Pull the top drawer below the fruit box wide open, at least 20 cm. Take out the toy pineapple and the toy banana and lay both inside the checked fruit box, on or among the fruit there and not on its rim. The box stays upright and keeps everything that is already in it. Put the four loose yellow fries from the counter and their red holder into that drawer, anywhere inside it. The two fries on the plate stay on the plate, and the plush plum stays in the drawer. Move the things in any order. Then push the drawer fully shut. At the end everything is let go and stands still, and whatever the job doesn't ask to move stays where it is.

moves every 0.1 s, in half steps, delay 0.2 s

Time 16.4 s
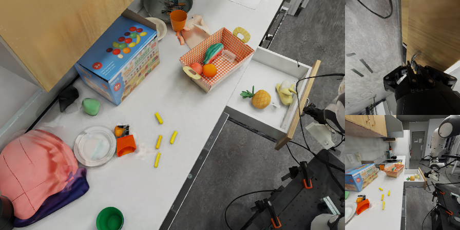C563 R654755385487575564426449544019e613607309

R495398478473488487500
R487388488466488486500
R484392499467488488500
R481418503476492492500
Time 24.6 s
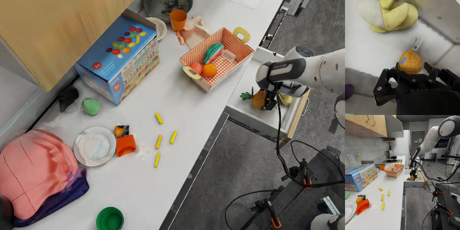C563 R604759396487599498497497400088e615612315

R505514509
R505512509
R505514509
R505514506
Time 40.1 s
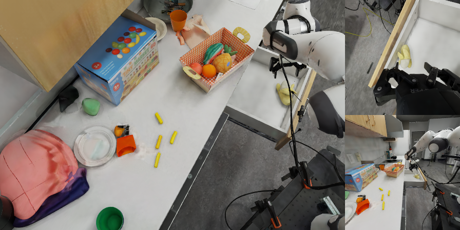C563 R630737416519594471402521503088e612629324

R522528529501498493500
R522528529501498493500
R521528528501498493500
R518522527502498495500
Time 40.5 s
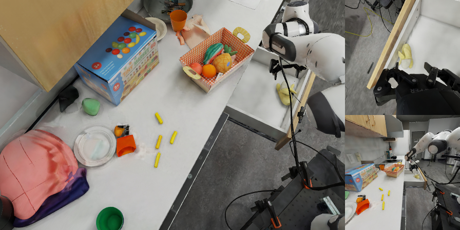C563 R632741416520593470403522502088e612632325

R515518526502498495500
R513514525502498495500
R511512526502496495500
R510510524502496495500
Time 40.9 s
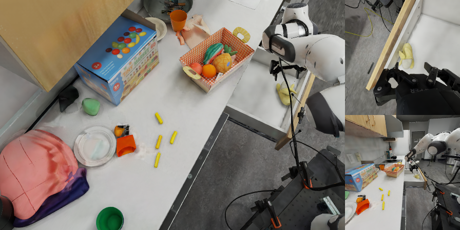C563 R633743416521593470403523502088e612634326

R510510524502498495500
R509510522
R505506518
R500500513
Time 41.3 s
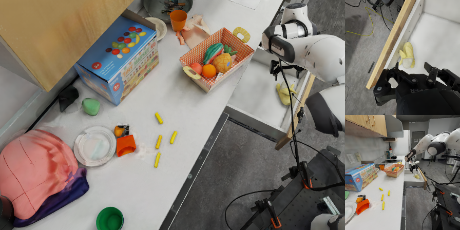C563 R634744418522593470403524501088e613635327

R496496506
R496492500
R495492496
R498494492
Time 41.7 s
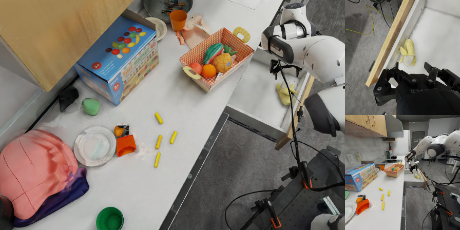C563 R635745420524593471403525501088e613637328

R498496492
R499498494
R499498494
R500498496
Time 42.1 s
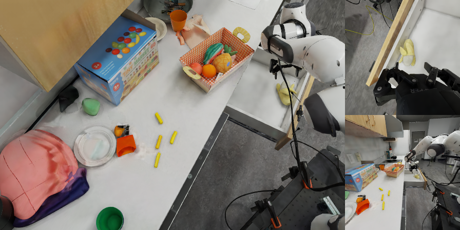C563 R634744420524593471403525501088e613638328

R500498496
R500498496
R500498496
R500498496
R500498496
R500498496
R500498496
R500498496
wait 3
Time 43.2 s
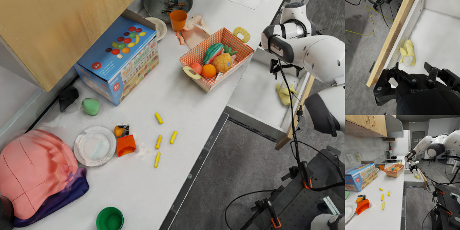C563 R634744420523593470403525502088e613637328

hold
hold
hold
hold
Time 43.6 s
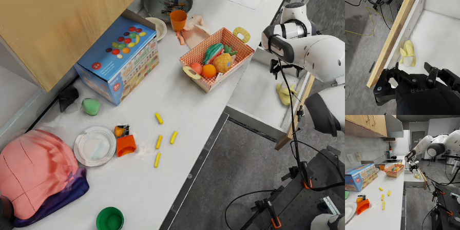C563 R634744419523593470403525502088e613637328

R502500504
R502500504
R505522497503496501485
R509544491503494501485
R512560485503492501488
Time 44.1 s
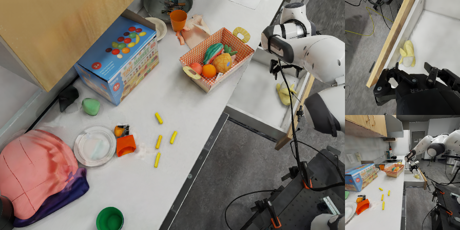C563 R634744419523593470403525502086e613637328

R512564483500490500500
R512558487500490500500
R511548495500490500500
R511540499502492499500
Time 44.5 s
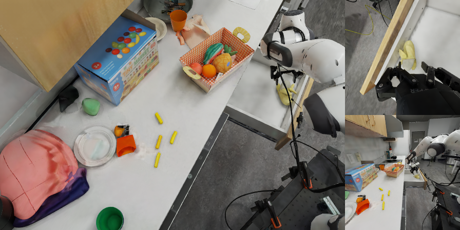C563 R635751416524593471403525500073e612637327

R511534504502492499500
R511530504503492501500
R510530506503492501500
R510530506502494499500
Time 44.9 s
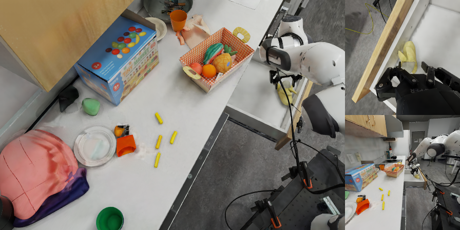C563 R636755414524593471403525498073e612638328

R509530504502494499500
R508530507502494499500
R508524507502494499500
R507520510
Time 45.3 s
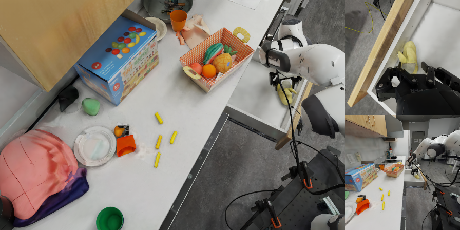C563 R636758414524593471403524497073e612638328

R507514510
R506512512
R506512512
R506512512
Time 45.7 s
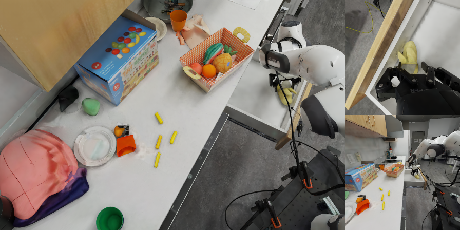C563 R636759413524593471403524496073e612639328

R507512510
R506510508
R504506507
R502502508
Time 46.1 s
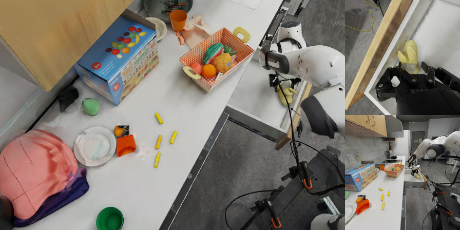C563 R637760414525593472403524495073e612639328

R502498508
R499496507
R499498503
hold
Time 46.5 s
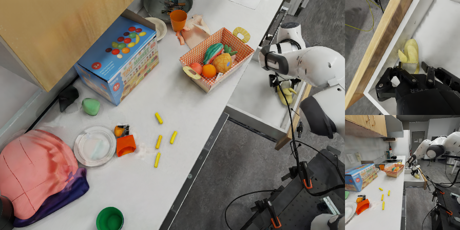C563 R637761414525593473403525494073e612640328

hold
hold
hold
hold
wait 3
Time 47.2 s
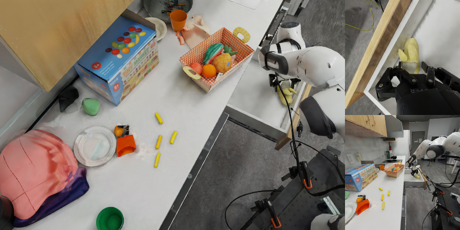C563 R637761415526593473403525494073e612640328

hold
R499498498500500500460
R499498498500500500460
R500498500500500500460
